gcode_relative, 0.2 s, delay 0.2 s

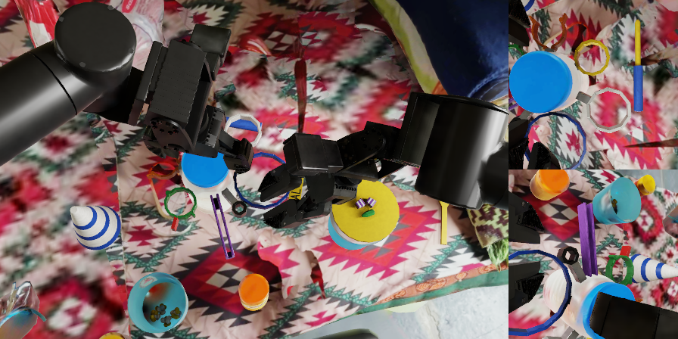R 359 -66 126, 3 65 -76, 100 -5 0, 21. L 436 23 180, 2 -2 -100, -44 -90 1, 82. Camera 158 6 865, 34 -8 -94, -23 -97 0

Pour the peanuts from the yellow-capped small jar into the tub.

T1 G91 G1 X-0.4 Y-2.0 Z1.5 A0.0 B0.0 C0.0 S22.1
T2 G91 G1 X-6.4 Y3.9 Z3.1 A-2.4 B-3.7 C-1.1 S82.4
